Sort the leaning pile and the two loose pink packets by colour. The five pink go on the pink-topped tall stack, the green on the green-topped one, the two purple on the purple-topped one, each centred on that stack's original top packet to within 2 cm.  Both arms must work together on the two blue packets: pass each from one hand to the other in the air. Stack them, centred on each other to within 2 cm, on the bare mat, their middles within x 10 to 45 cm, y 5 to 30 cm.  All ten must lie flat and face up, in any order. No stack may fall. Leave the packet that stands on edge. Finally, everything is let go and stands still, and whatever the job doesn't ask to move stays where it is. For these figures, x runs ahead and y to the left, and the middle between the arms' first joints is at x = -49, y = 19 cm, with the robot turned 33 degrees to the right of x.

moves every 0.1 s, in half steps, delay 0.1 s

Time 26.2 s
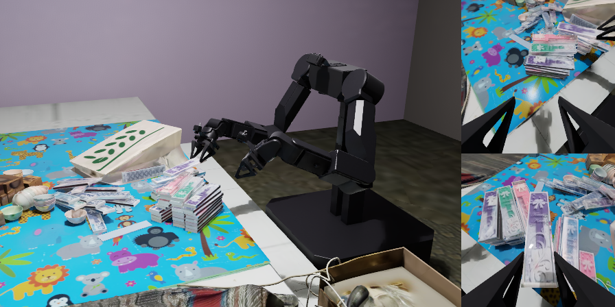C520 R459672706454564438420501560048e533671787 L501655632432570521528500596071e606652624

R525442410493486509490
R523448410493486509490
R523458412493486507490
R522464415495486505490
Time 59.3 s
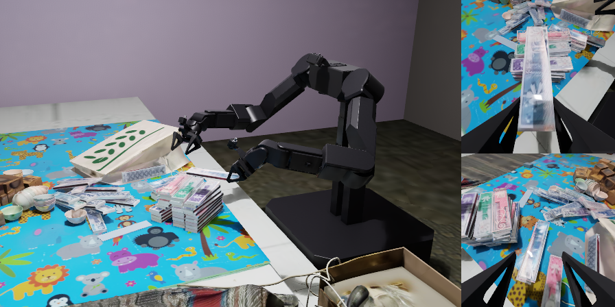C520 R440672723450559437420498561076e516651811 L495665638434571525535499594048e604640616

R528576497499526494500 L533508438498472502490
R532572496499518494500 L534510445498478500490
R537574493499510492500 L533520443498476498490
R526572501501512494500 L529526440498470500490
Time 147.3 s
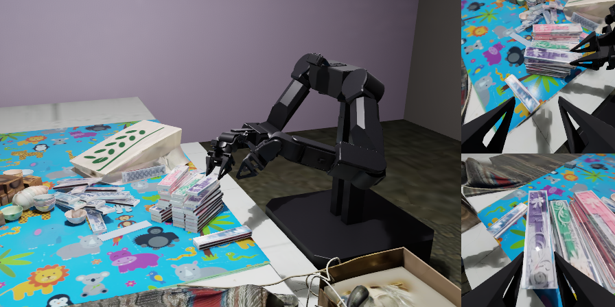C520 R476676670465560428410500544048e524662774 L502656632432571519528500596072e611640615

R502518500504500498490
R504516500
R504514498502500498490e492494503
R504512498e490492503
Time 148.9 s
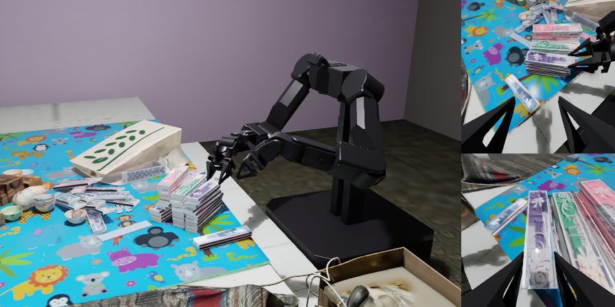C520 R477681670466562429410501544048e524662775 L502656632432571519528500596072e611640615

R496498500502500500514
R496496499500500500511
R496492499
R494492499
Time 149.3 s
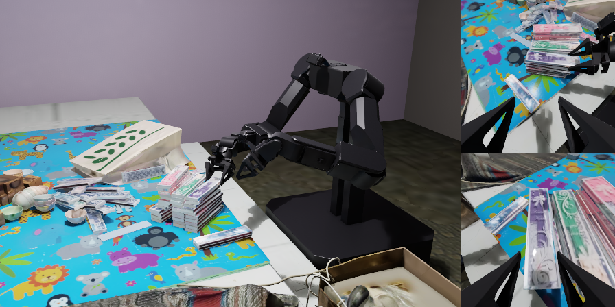C520 R477682670467563430410502544060e524662775 L502656632432571519528500596072e611640615

R494492499
R494492499
R494470499
R494448499
R491416511499504504500
R491388521495504507500
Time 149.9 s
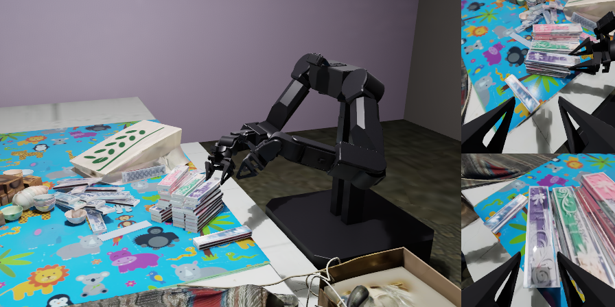C520 R478681672468568434411502545060e523661776 L502656632432571519528500596072e611640615

R481382539489506509500
R476394549487508512500
R479414559489508509500
R484436563491506507518
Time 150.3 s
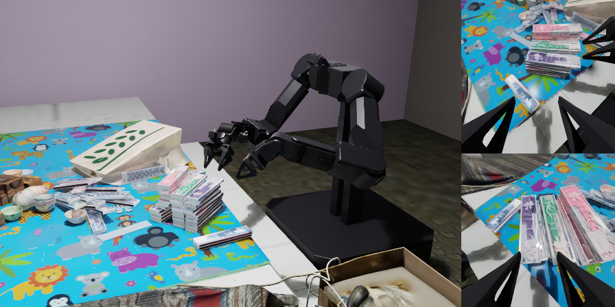C520 R475669680463566434413501550060e522661781 L502656632432571519528500596072e611640615

R488456566491506505518
R491472572495508505511
R493494575494510503500
R497508573494508501500
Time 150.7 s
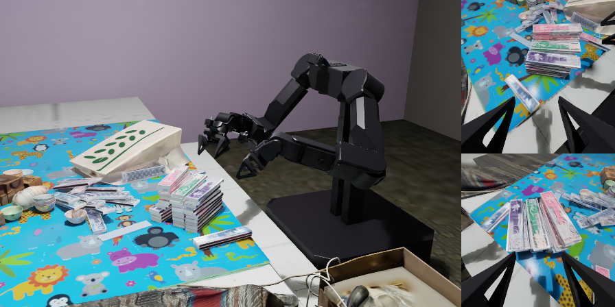C520 R469662695457563436417499555077e521661792 L502656632432571519528500596072e611640615

R497514573496508499500
R502504546
R501506542494504503500
R500512548494504503500
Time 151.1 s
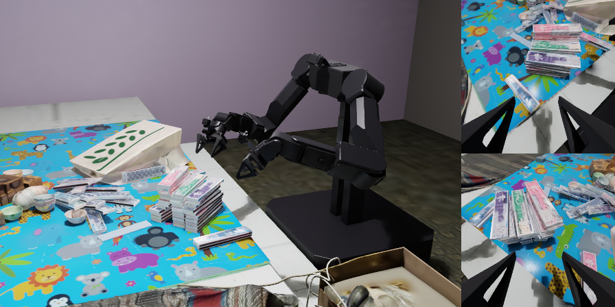C520 R466665706453562437419499559077e524662802 L502656632432571519528500596072e611640615

R495528571498508500500
R496518551498506500500
R501514542496506500500
R501516544494506501500
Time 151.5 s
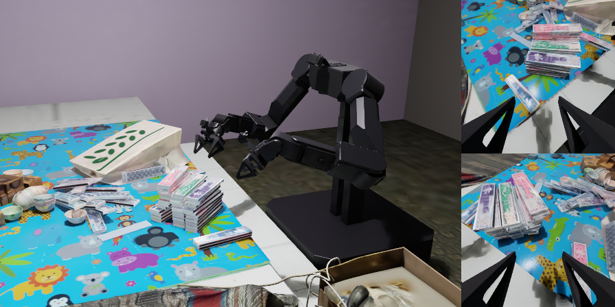C520 R463669717450563440422499563077e527663809 L502656632432571519528500596072e611640615

R499530561496506499500
R500522548
R496520547498506500500
R496526549496508500500
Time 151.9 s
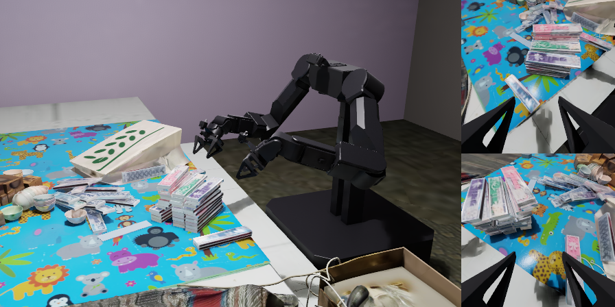C520 R460673726447561440425499566077e531663817 L502656632432571519528500596072e611640615

R496542567500510498500
R498534551500506498500
R496532547500506498500
R494534551498508498500
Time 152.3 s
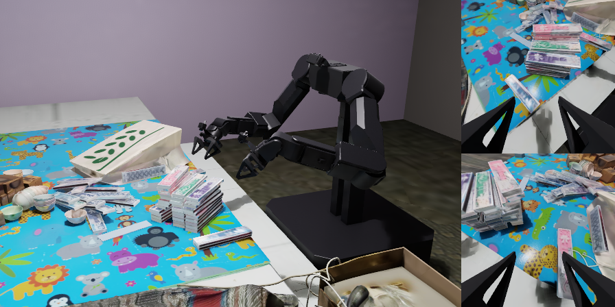C520 R459678734445560443427499569077e534663822 L502656632432571519528500596072e611640615

R493550571500510498500
R497540555502508498500
R498538547500508496500e528510517
R495538545496508499500e530512514
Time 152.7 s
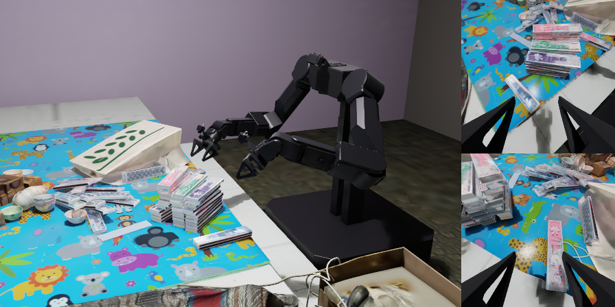C520 R456683744442560445431498572077e538663827 L502656632432571519528500596072e611640615

R495552557500510498500
R503548544501506496500
R502540536502506498500
R501534526
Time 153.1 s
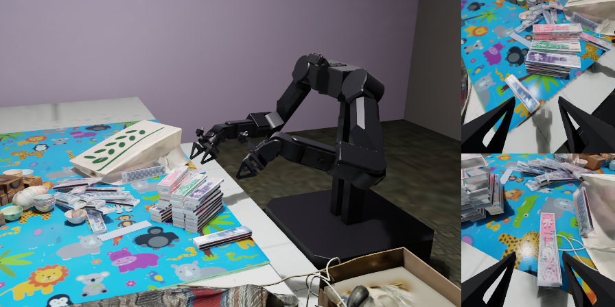C520 R454690752439559447434500575077e540663830 L502656632432571519528500596072e611640615

R507540523
R507540523502504498500
R505532522
R506526517
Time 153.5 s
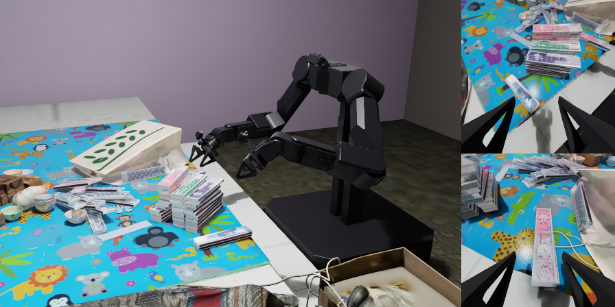C520 R453695754439559448435500576077e541664830 L502656632432571519528500596072e611640615

R506524515
R508524515502504500500
R508526517
R510524513
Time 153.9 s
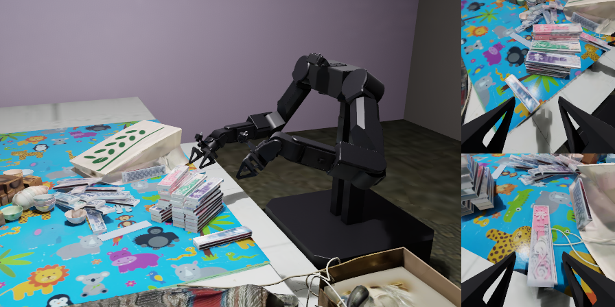C520 R452697756438559448436500577077e542664830 L502656632432571519528500596072e611640615

R509518509
R511512507
R511510505
R511510505
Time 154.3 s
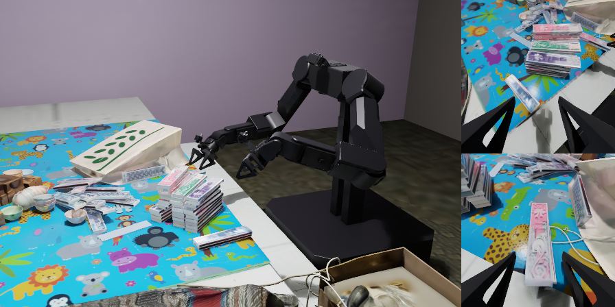C520 R452699757438559449436500577077e542664831 L502656632432571519528500596072e611640615

R511510505
R511510505
R511508505
R508504501
R504498498
R502496498
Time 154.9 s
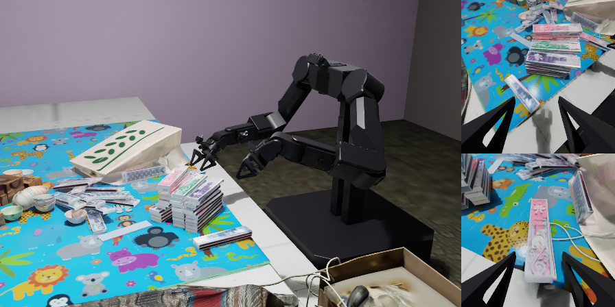C520 R453701758438560449437500577077e543664831 L502656632432571519528500596072e611640615

R502496498
R502496498
R504496498
R503496496
R503500496
R501498496
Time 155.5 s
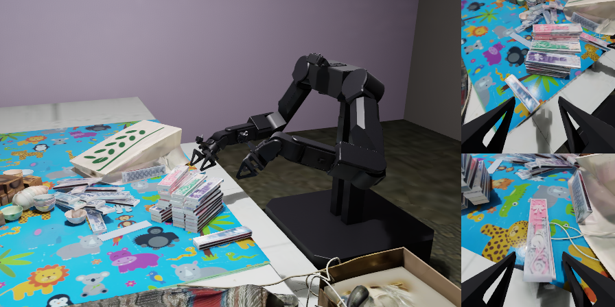C520 R453701758438560450437500577077e543664831 L502656632432571519528500596072e611640615

R501498496
R501496496
R503496494
R503498496
R501498496
R503498496
R503498496
R503498496
R503498496
R503508492
R501514492
R501518494500502498500
R501522494
R503524490
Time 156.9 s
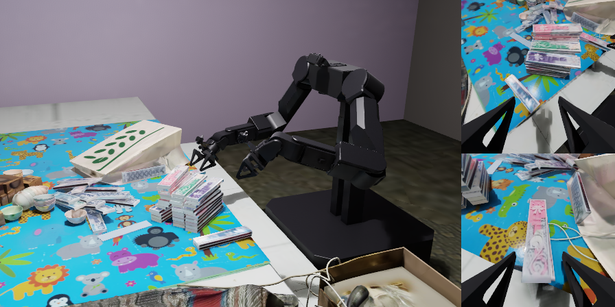C520 R453701758437559450437499578077e543665831 L502656632432571519528500596072e611640615

R503526492
R503524494
R505522491
R507520491
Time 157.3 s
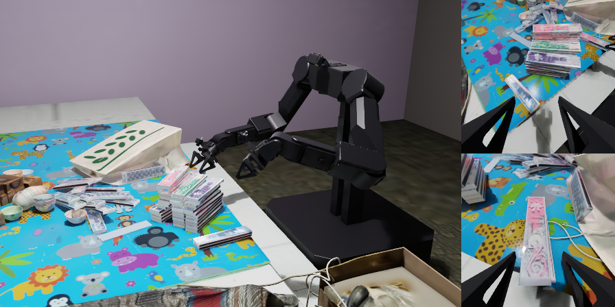C520 R452704759436559451438499579077e543665830 L502656632432571519528500596072e611640615

R507516489
R507514489
R507512489
R507512489
R507512489
R507512489
R507512489
R507512489
